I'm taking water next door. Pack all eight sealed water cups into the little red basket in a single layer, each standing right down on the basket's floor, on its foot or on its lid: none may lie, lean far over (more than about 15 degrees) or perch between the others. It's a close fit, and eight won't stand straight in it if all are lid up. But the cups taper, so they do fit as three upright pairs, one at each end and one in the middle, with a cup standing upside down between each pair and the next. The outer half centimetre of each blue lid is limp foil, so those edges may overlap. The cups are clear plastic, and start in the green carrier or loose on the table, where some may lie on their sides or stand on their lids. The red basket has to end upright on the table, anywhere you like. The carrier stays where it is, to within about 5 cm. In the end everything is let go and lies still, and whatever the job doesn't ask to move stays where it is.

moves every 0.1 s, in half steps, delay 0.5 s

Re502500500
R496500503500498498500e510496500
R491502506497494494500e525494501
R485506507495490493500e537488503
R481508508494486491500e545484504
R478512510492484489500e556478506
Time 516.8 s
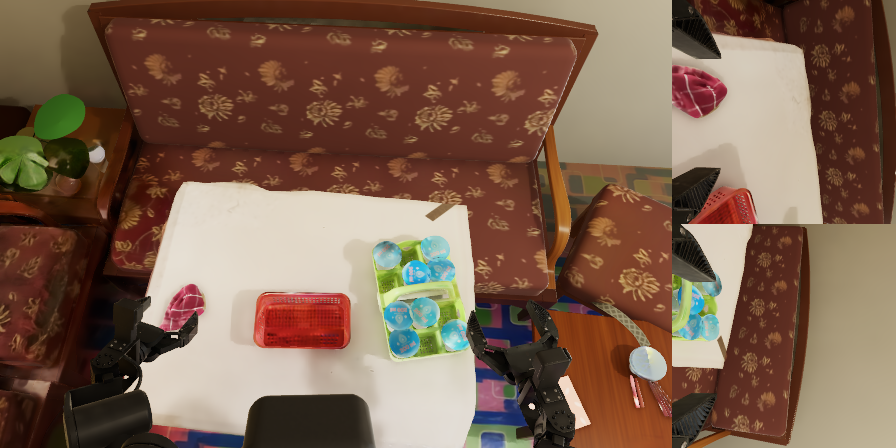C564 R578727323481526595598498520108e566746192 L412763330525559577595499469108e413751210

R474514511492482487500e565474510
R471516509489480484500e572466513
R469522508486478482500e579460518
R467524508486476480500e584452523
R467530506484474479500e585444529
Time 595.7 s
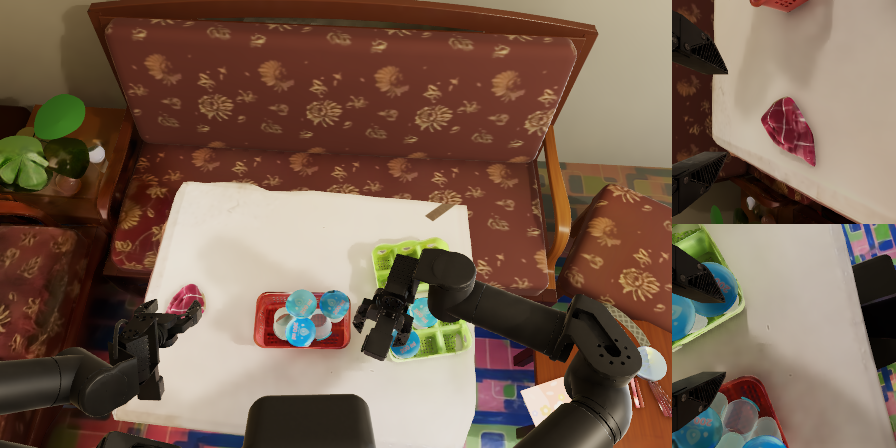C564 R523774313492598483408499538075e601692280 L409768330499577564400498501084e368652256

R524498499496508501500
R521498502498506500500
R510498500
R510500500e504508491
R512500500498502500500
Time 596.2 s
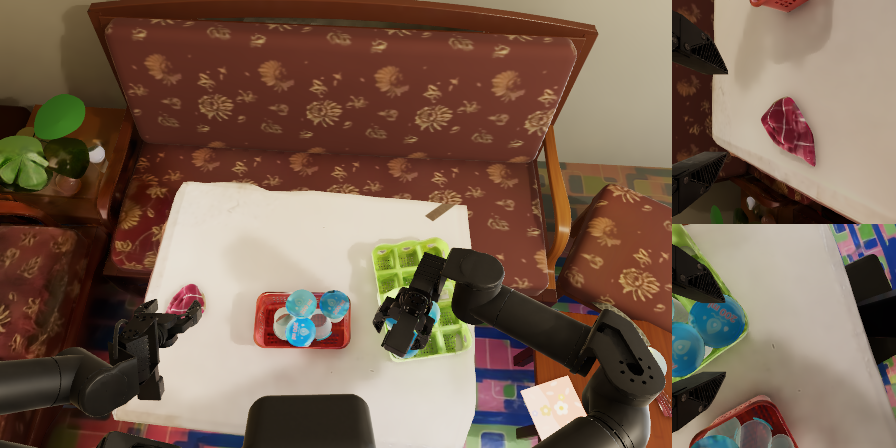C564 R532774313489597480411500546075e606692273 L409768330499577564400498501084e368652256

R514500499498504500500
R514498501498506500500
R512498500
R508498500
hold
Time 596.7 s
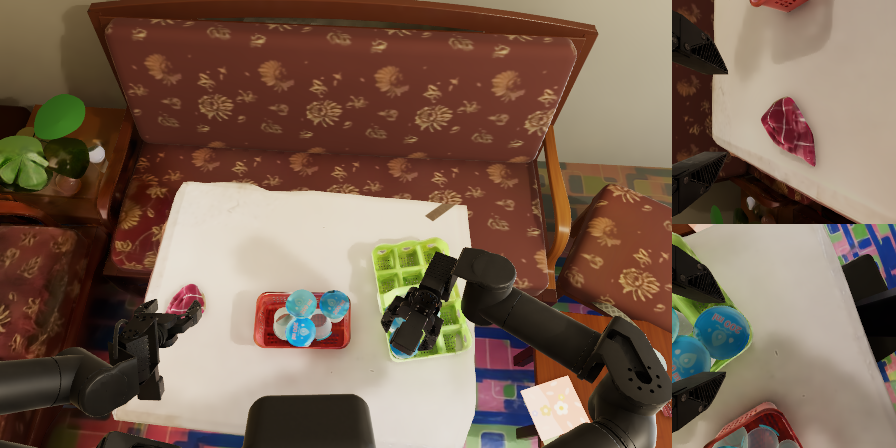C564 R536774312489597479413500549075e608692271 L409768330499577564400498501084e368652256

hold
hold
R497502496
R495506493
R492526491
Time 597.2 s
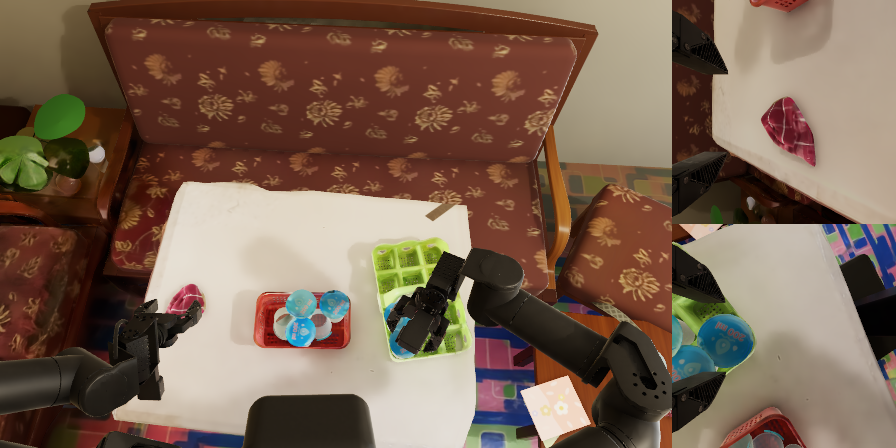C564 R539774312488597478414501551075e609692269 L409768330499577564400498501084e368652256

R495546493
R497550493
R499544494
R497528496
R499518496
R498508500498500502491
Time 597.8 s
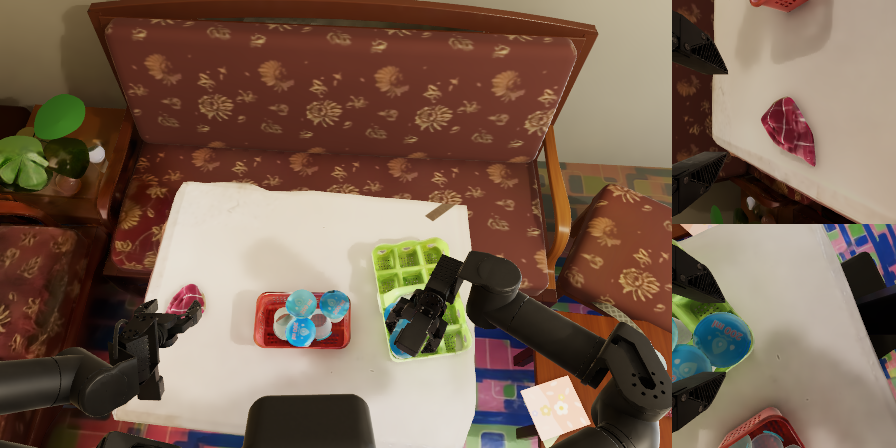C564 R538777312488597479414500551075e609693269 L409768330499577564400498501084e368652256

R500504498498500500491
R498502498500500500482
R498500498500500500482
R498500500500500500482
R498500500500500500482
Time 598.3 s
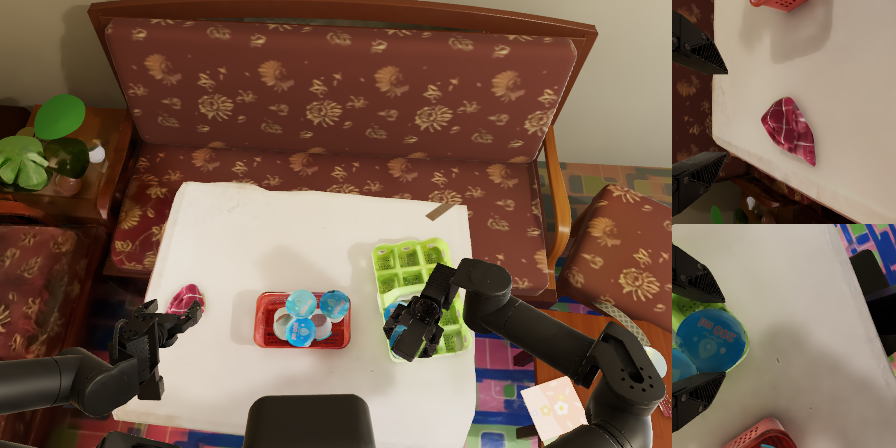C564 R538785311488597478414501551074e608696270 L409768330499577564400498501084e368652256

R500502498500500500482
R500502498500500500482
R498502500500500500491
R498502500500500500491
R500490498500500500491
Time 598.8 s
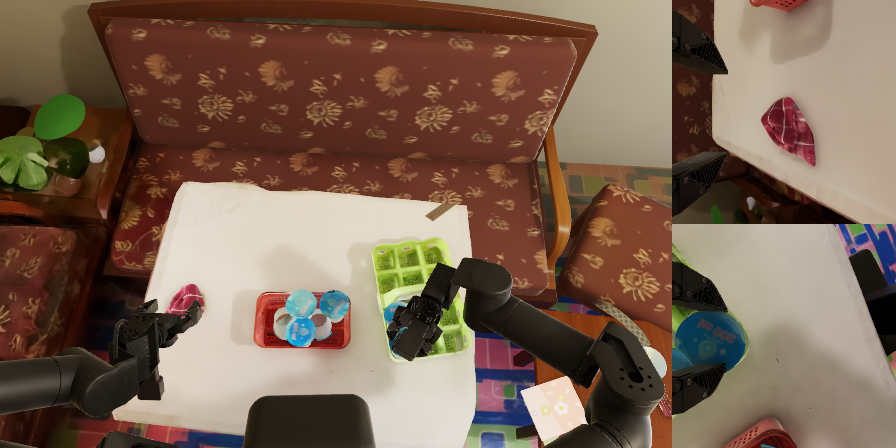C564 R538785311487597478414501551055e608696270 L409768330499577564400498501084e368652256

R500480498
R498450500
R499426506
R492410510
R487408508e507484493
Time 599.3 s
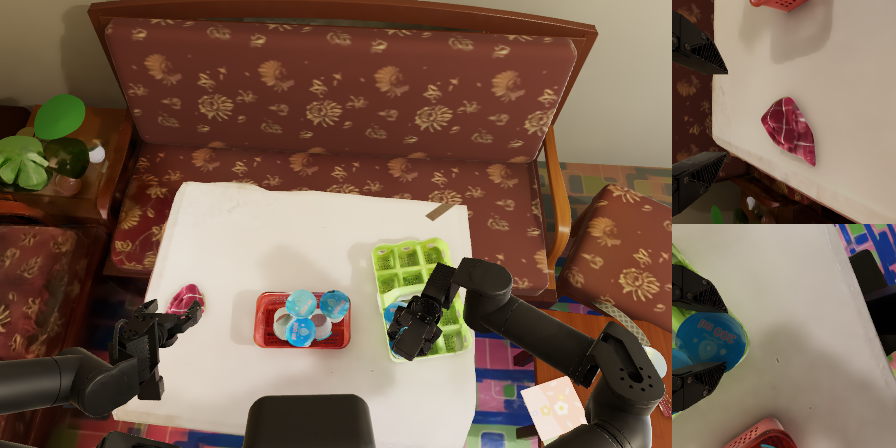C564 R538785311487597478414501552053e608695270 L409768330499577564400498501084e368652256

R457418510504502501490e494490511
R430432509502506502490
R420458505
R422478509504502501490
R423488504502504502490
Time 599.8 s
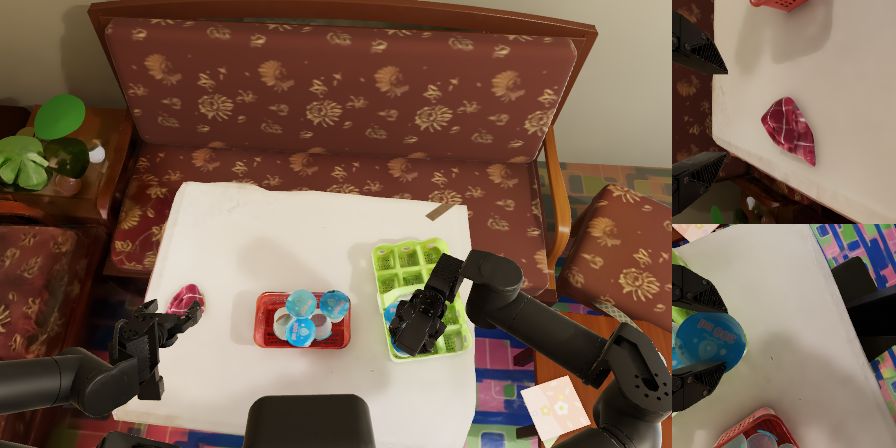C564 R537770310488596476414502552053e609692269 L409768330499577564400498501084e368652256

R423490504502504502490
R424492506502504500490
R423494504
R421494505500502502490
R424496506500504502490
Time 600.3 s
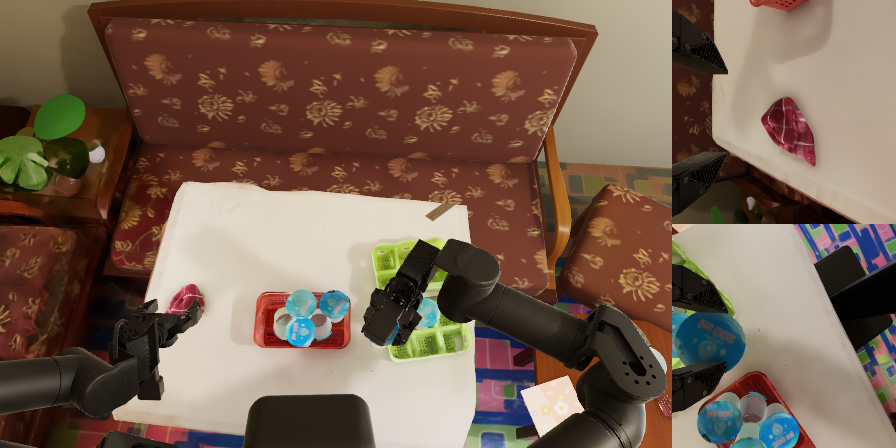C564 R521759312486597478417501556053e604691277 L409768330499577564400498501084e368652256

R424496506502504502490
R424494506502504500490
R424494506500504500490
R424494506500504502490
R424496506502504502490
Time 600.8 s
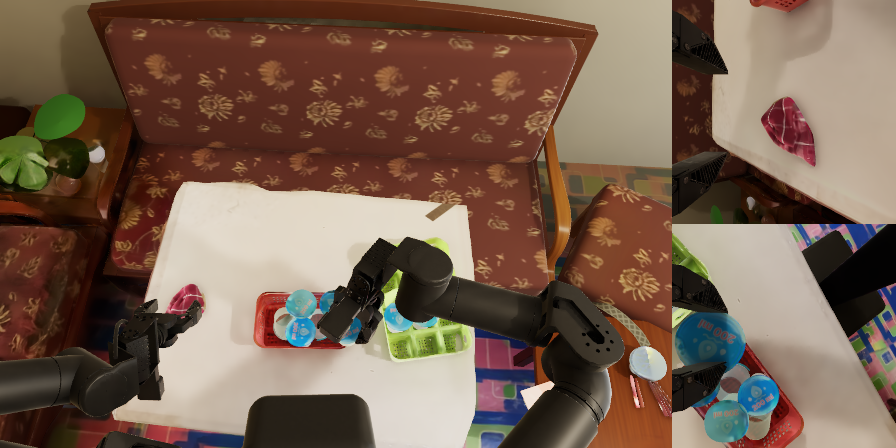C564 R503759313486597478419501559053e592692288 L409768330499577564400498501084e368652256

R424496506502504500490
R424496506502504500490
R454496505
R462502503500502502490
R460508505
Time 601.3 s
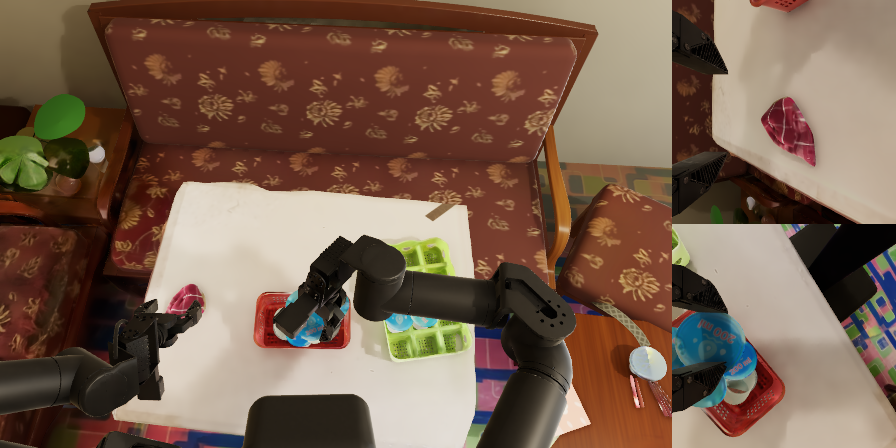C564 R484759314484597479422501563053e577693297 L409768330499577564400498501084e368652256

R456510502500502500490
R464510503
R470508502502502500490
R480504502
R484504501
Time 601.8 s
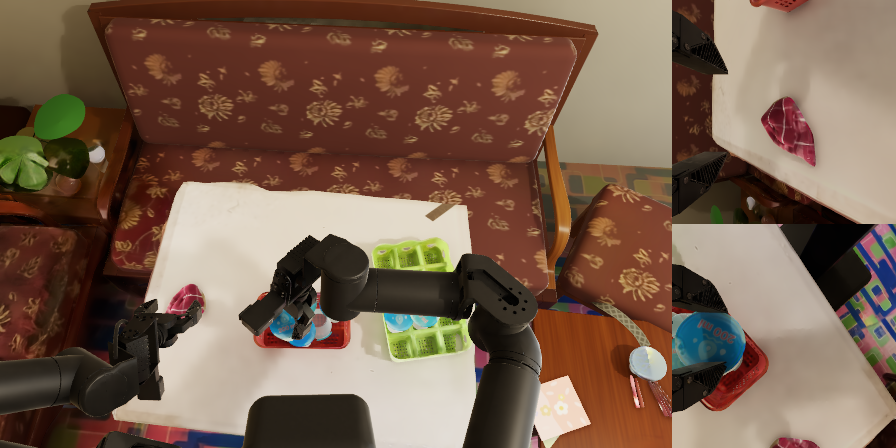C564 R470759315484597480424501565053e564694301 L409768330499577564400498501084e368652256

R486506503
R486506501500502500490
R486506501
R486506501
R488506502
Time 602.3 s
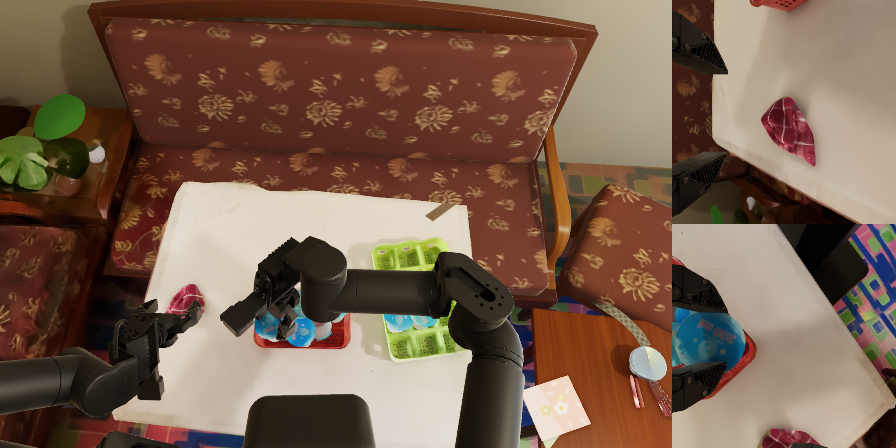C564 R463761315484597481425501566053e557695303 L409768330499577564400498501084e368652256

R494504501
hold
hold
hold
hold
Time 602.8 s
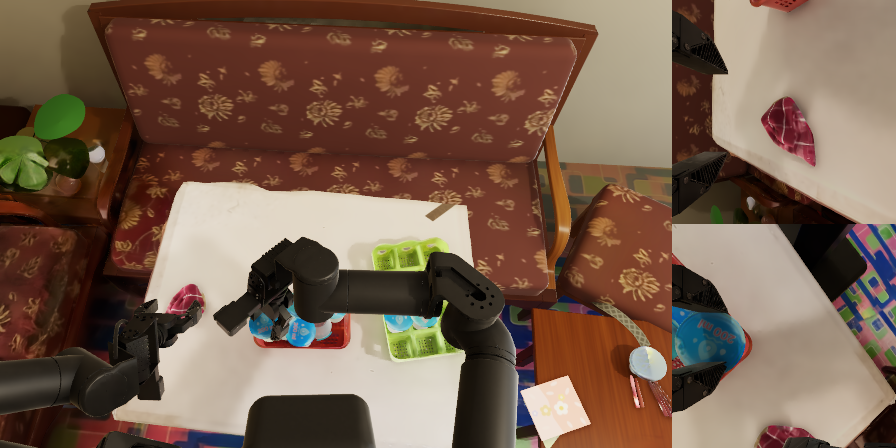C564 R460763315484597480426501567053e554696303 L409768330499577564400498501084e368652256

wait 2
R496510503
R497520507
R499544506
R499562504
R502568498
R502564498
R502550498
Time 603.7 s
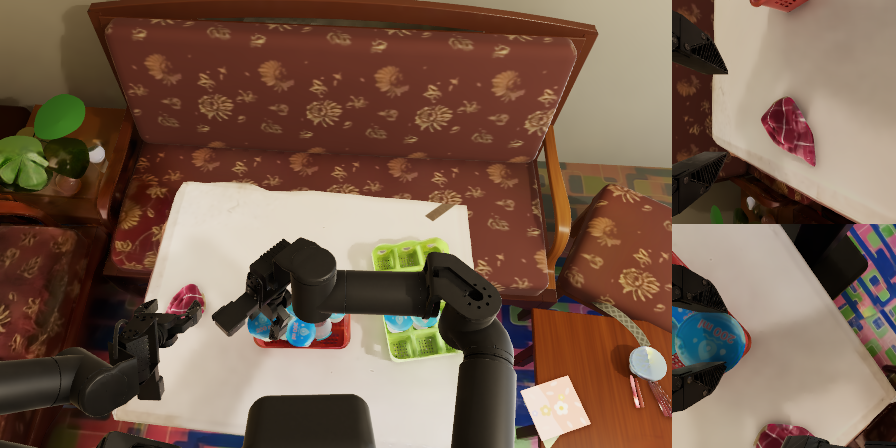C564 R459764316483597481426500567053e553697303 L409768330499577564400498501084e368652256

R502538498
R502530500
R502528502
R502526500
R502524502
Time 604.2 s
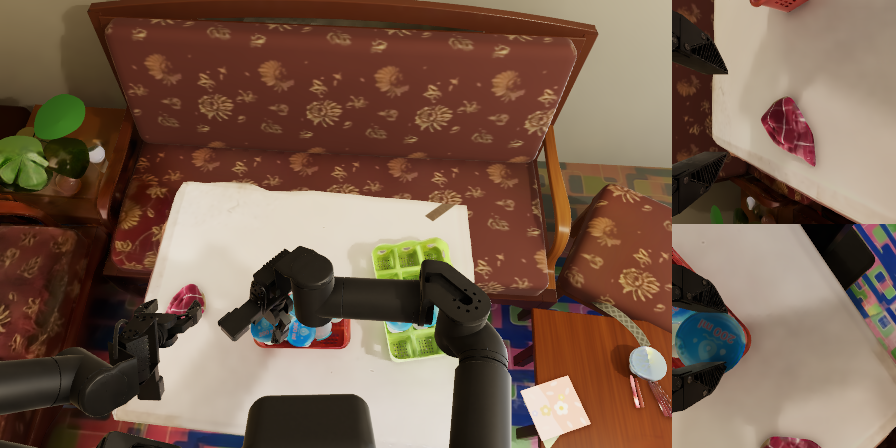C564 R459778317483597481426500567053e552703302 L409768330499577564400498501084e368652256

R504518501500502500514
R504514501500502500513
R506508501500502498510
R504504501
R504502501
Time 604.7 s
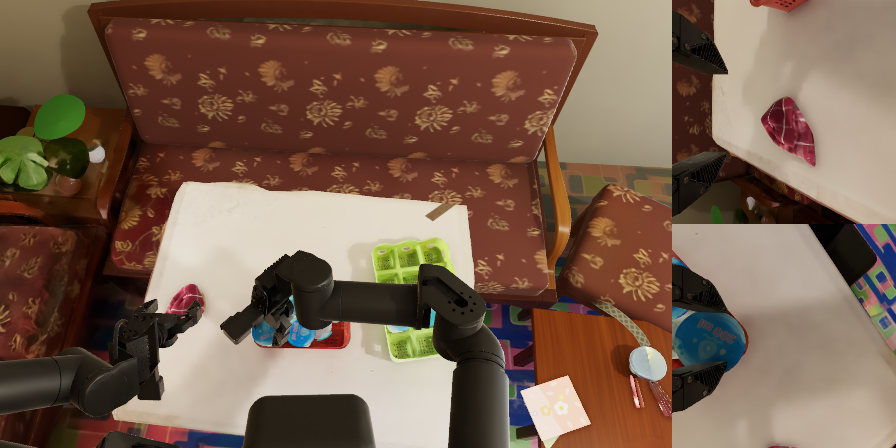C564 R458783317483597481425500567053e551706301 L409768330499577564400498501084e368652256

R502502500
hold
R502490502
R502478502
R521452504502498500510
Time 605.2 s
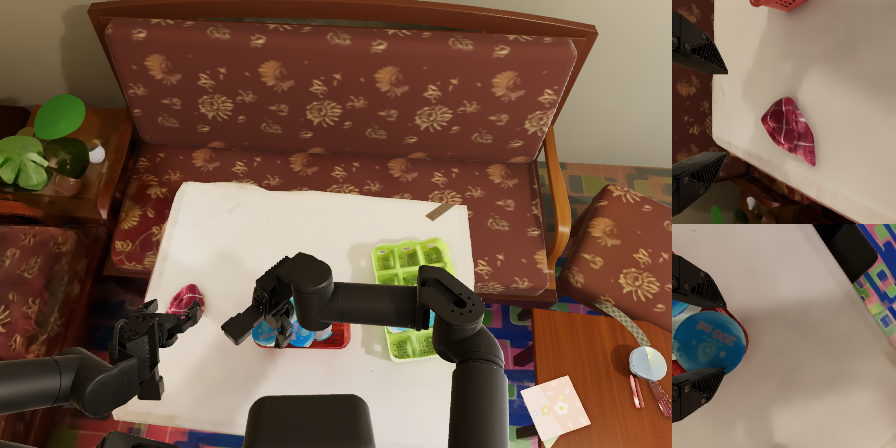C564 R459785317483597481426500567065e552706301 L409768330499577564400498501084e368652256

R542436506506498499510
R559450513508498499508e558478497
R567470510506496497500e562488492
R571484507506496497500
R571490509506494497500
R575496510505494495500
R575500510507496495500
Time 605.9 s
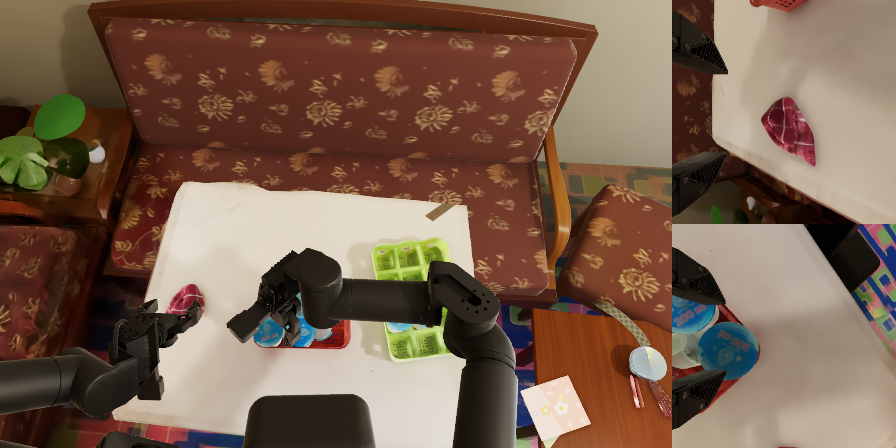C564 R465777317485597483425500566073e557702301 L409768330499577564400498501084e368652256

R545498504
R545498504504498497500
R560498507506496497500
R575498510505496495500
R546498506
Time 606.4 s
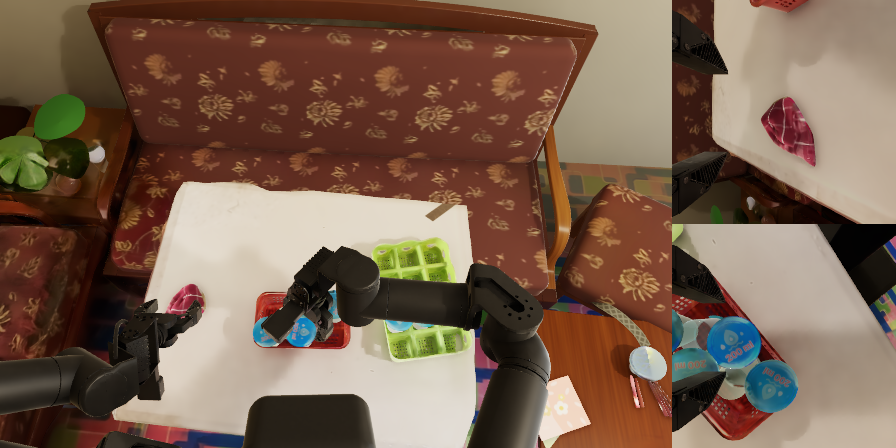C564 R483774319489598486422500563075e572699298 L409768330499577564400498501084e368652256

R546498508504498497500
R560498507506494497500
R575500510507496495500e552498464
R546500506e532504476
R543500502502498500500
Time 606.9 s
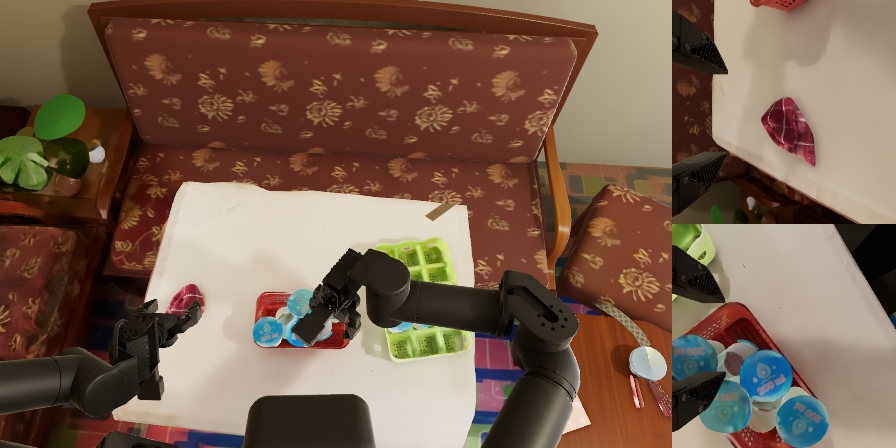C564 R497774321492599490421500561075e583696293 L409768330499577564400498501084e368652256

R560498503504496499500
R575498510506498497500
R544498506
R538498505504498497500
R540498505504496497500
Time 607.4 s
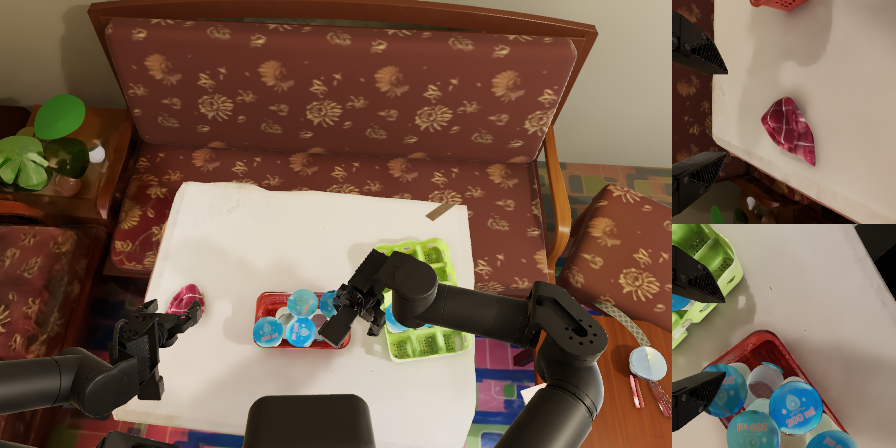C564 R510774322496600494418500558075e592695287 L409768330499577564400498501084e368652256

R544498506504498497500
R536498506
R527500505504498499500
R522500506
R517498503
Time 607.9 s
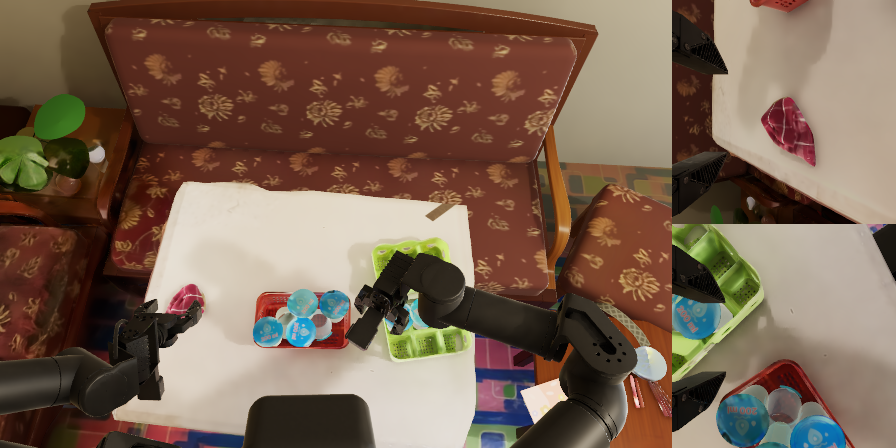C564 R523774323498600497417500555075e600693281 L409768330499577564400498501084e368652256

R515498503502500498500
R515498503
R515498503
R515498503502498500500
R511500504e506508491
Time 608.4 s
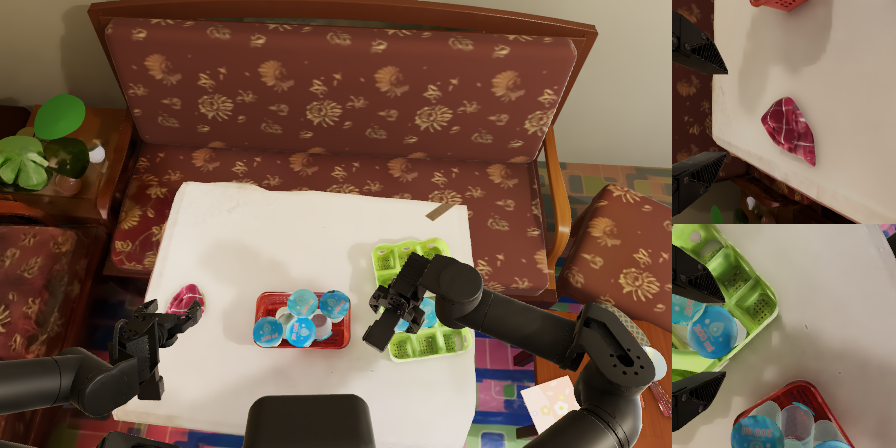C564 R531774324499600499416500554075e604692277 L409768330499577564400498501084e368652256

R505500503e503508493
hold
hold
hold
R500506502
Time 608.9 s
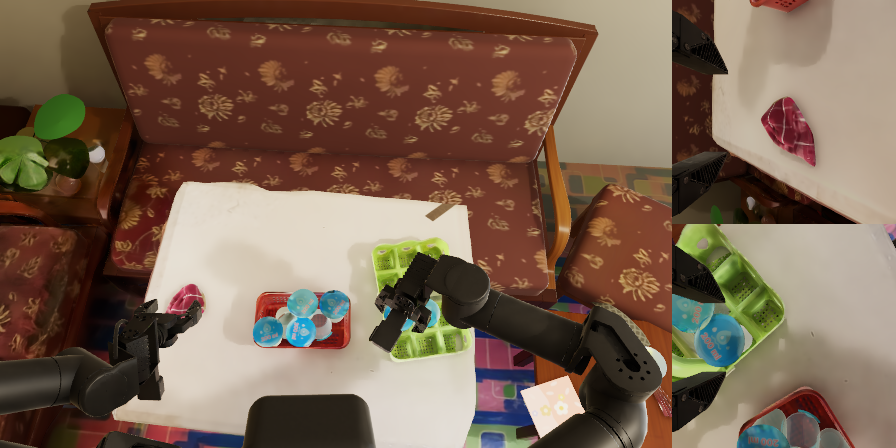C564 R534774324501600500415501553075e605691275 L409768330499577564400498501084e368652256

R501512504
R500530502
R498546500
R500548500
R503542504
R503526504
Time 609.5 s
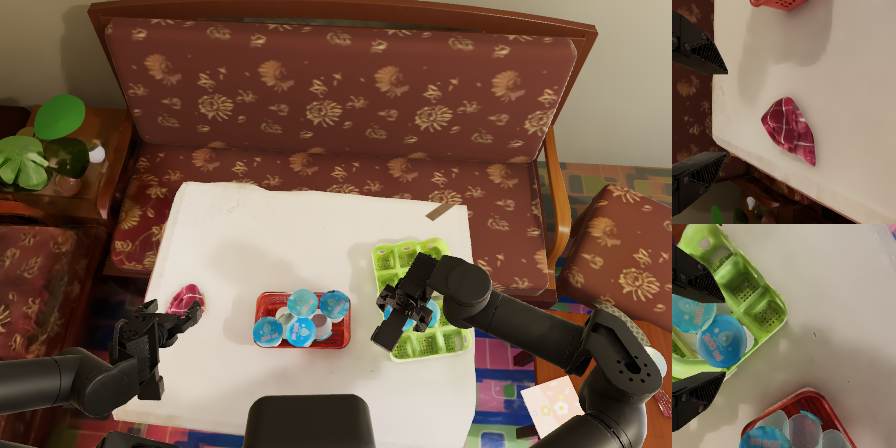C564 R535775325501600500415500553075e605693274 L409768330499577564400498501084e368652256

R502516502
R500506500500500500491
R500504498500500500491
R498502498500500500482
R498502498500500500482
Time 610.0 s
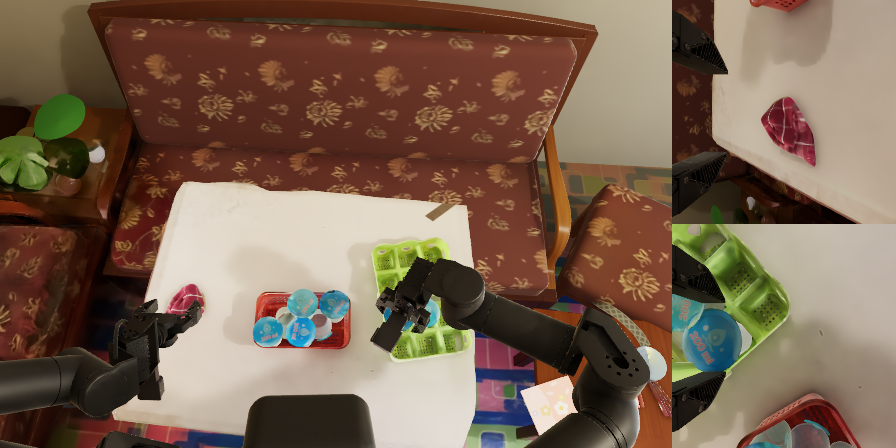C564 R535784326500600500415500553075e604696275 L409768330499577564400498501084e368652256

R498502498500500500482
R498502498500500500482
R498502498500500500482
R498502498500500500482
R498502498500500500482
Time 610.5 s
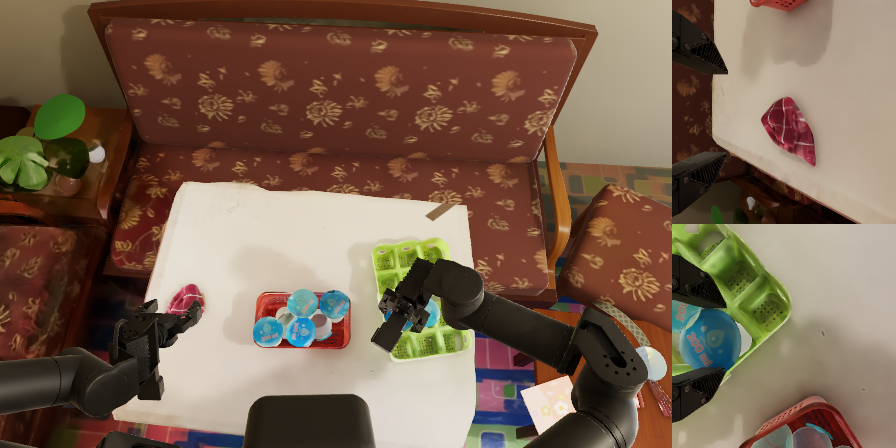C564 R536785327501600500415500553061e604696276 L409768330499577564400498501084e368652256

R498502498500500500491
R500502498498498500491
R500492498498498500491
R500482498
R498454500
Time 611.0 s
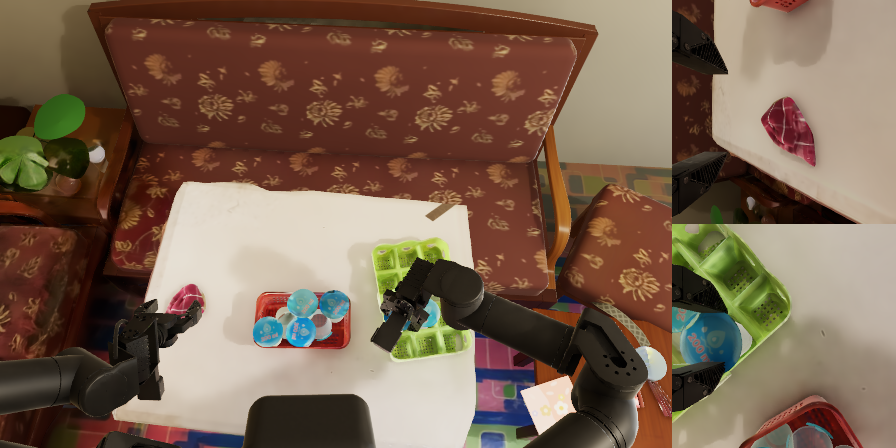C564 R536785327501600500416500554053e604696276 L409768330499577564400498501084e368652256

R497428505
R487414507504492501490
R478414504504484501490e501482504
R465432498502472502490e489490516
R453452497502466502490
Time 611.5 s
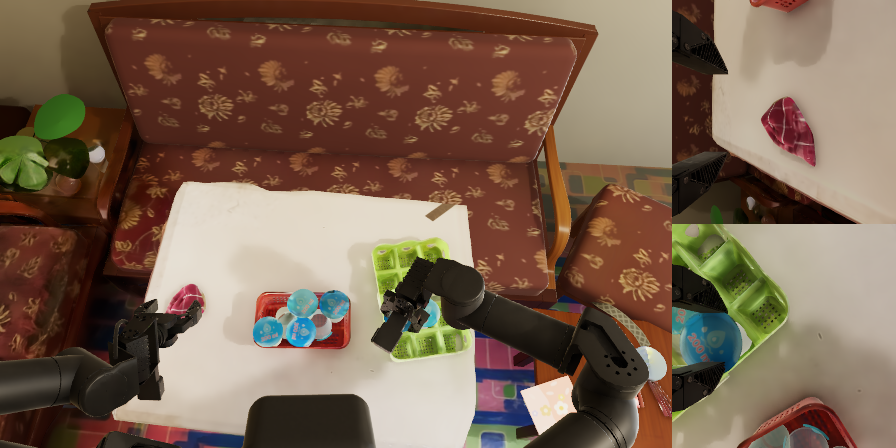C564 R536783326501600499415502553053e604695276 L409768330499577564400498501084e368652256

R450476495502464502490
R451486497502464502490
R452494495502464500490
R452496495502464500490
R454498492500464500490
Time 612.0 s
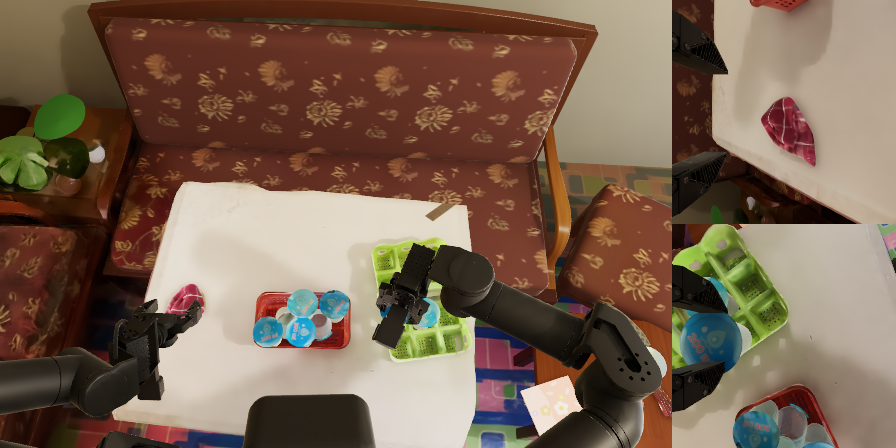C564 R531766324501600499408501540053e603691277 L409768330499577564400498501084e368652256

R454496494500464500490
R452496493502464500490
R450496493502464500490
R452496493500464500490e453482533
R458496496500470502490e458480528
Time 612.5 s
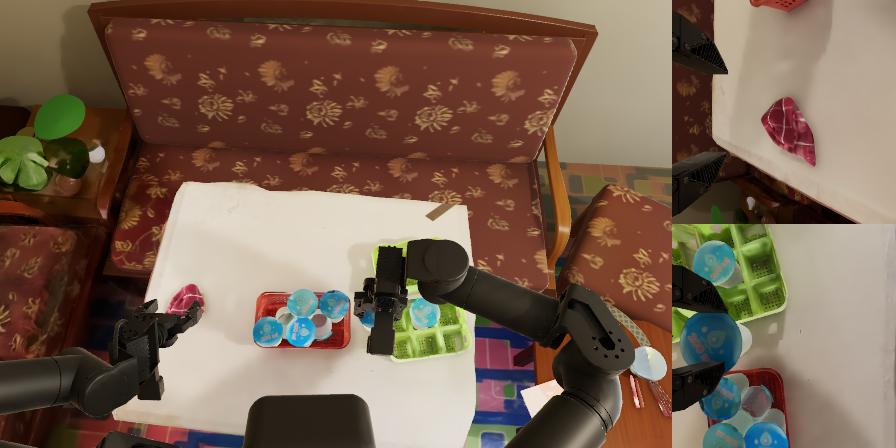C564 R519764322501600500400501508053e596691285 L409768330499577564400498501084e368652256

R471496499502478500490
R478498500502482500490
R479498498500484500490
R482496499500488500490
R484496499502490500490
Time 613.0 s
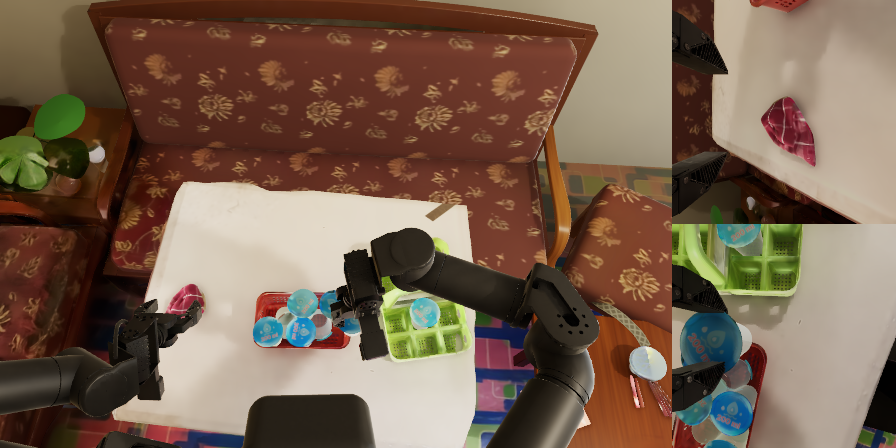C564 R507764319500600500403500475053e585690293 L409768330499577564400498501084e368652256

R484496499502490500490
R488496500500492500490
R488496502500492502490
R488498500500492502490
R490498500500494500490
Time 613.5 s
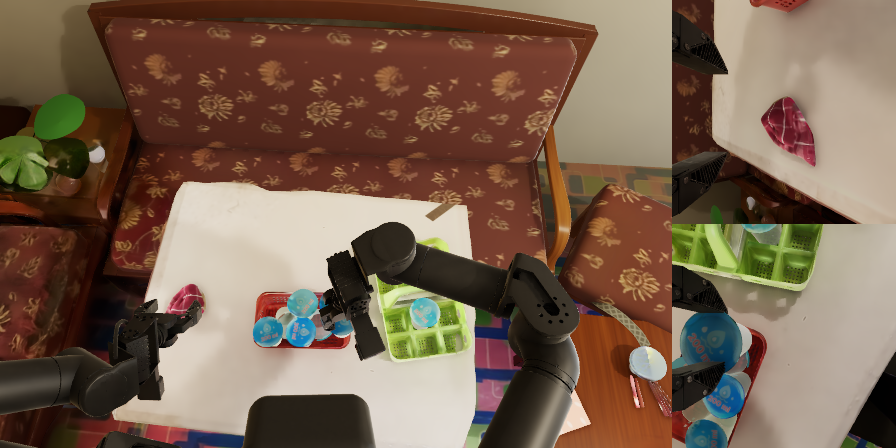C564 R502764318501600500408501462053e579689297 L409768330499577564400498501084e368652256

R494496501
R496496501
R498496502
hold
hold
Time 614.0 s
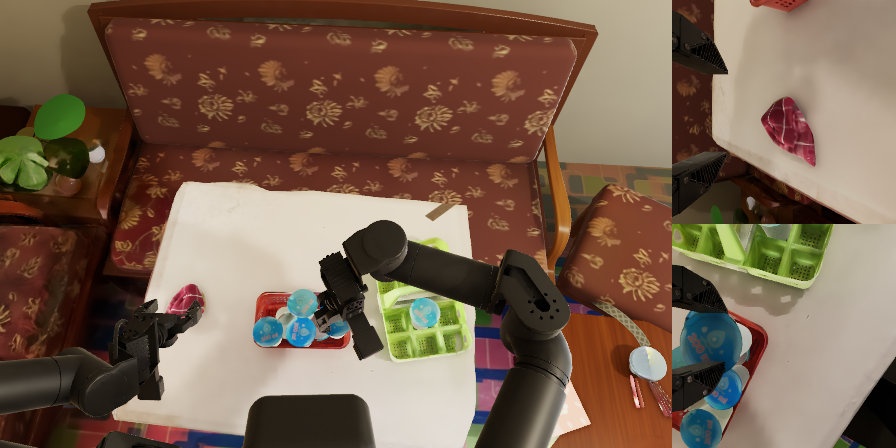C564 R499764318500600500411500455053e576688298 L409768330499577564400498501084e368652256

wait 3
R501510496
R501522494500500502490
R500546492
R502564491498502502490
R502568491
R503564493
R501550496
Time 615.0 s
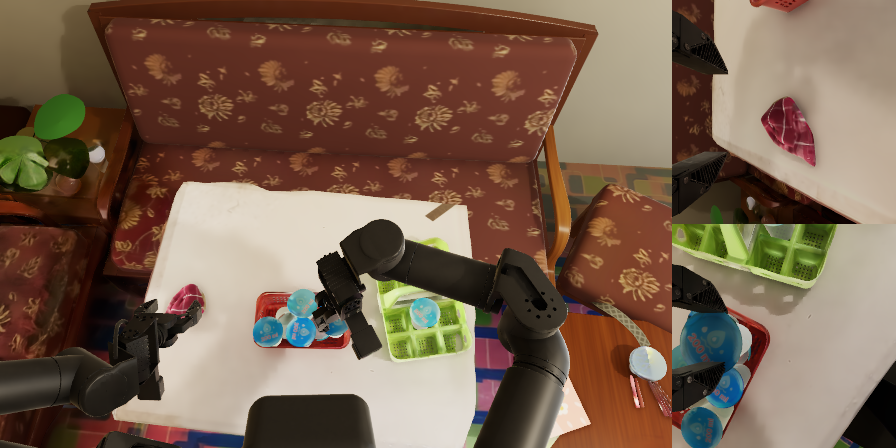C564 R499764318500600501411501454053e575689298 L409768330499577564400498501084e368652256

R499540494
R499532496
R499530496
R501522496e499522494
R502518498e499520494
